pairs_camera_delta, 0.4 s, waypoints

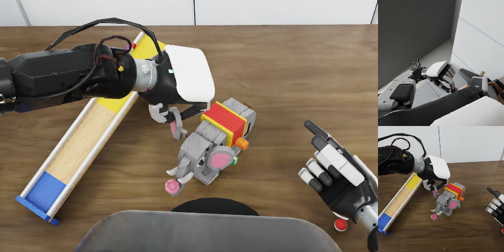R 201 14 800, -63 -76 -18, 7 -29 95, 68, tips -5 95 187, -5 182 181, -14 122 115, -33 124 111, -52 127 109. L -22 -15 858, -13 52 84, 95 -19 26, 9, tips 9 129 175, 7 157 173, 17 123 114, 36 124 110, 55 127 108. Camera 864, -6 -52 -85

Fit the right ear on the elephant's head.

R: position x=+0 y=+0 z=+0 grip=+8 index index_x=+0 index_y=-1 index_z=+0 | L: position x=+3 y=+5 z=-1 rotation rx=-2.4 ry=+1.2 rz=+1.1 grip=-9 thumb thumb_x=+0 thumb_y=+0 thumb_z=+0 index index_x=+0 index_y=+0 index_z=+0 middle middle_x=+0 middle_y=+0 middle_z=+0 ring ring_x=+0 ring_y=+0 ring_z=+0
